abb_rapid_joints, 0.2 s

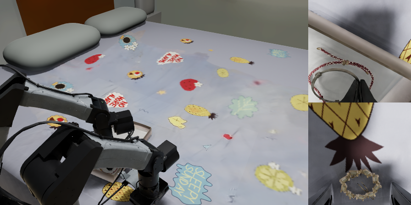R joints -12 88 48 -46 -2 -94, 246 -248 284, 7 2 -100, 99 -15 6, 62. L joints -39 116 85 -57 3 16, 293 -48 295, -1 -6 -100, -82 -57 5, 3. Camera -119 -486 976, 70 43 -57, 52 -85 0
T_ROB_R: MoveAbsJ [-12.2,88.1,47.5,-46.2,-1.8,-93.7], vmax, fine, tool0;
T_ROB_R: g_MoveTo 61.6;
T_ROB_L: MoveAbsJ [-39.0,116.2,85.2,-57.4,3.2,15.9], vmax, fine, tool0;
T_ROB_L: g_MoveTo 3.5;

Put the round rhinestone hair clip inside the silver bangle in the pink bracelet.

T_ROB_R: MoveAbsJ [-12.4,88.5,46.4,-44.9,-2.8,-94.2], vmax, fine, tool0;
T_ROB_R: g_MoveTo 55.4;
T_ROB_L: MoveAbsJ [-39.1,117.0,84.1,-56.8,3.2,15.6], vmax, fine, tool0;
T_ROB_L: g_MoveTo 0.0;
